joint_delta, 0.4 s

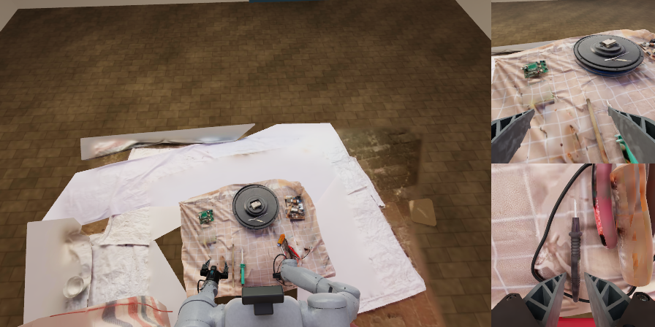R joints -82 -57 21 -71 92 28 -40, 155 -173 14, -8 0 -100, -2 -100 0, 19. L joints 133 -52 -67 -106 -27 -3 21, 238 196 196, 78 -12 -62, -15 -99 0, 83. Camera 58 39 1578, 49 -1 -87, -4 -100 -1

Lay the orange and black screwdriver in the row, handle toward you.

R498508503478510504483501
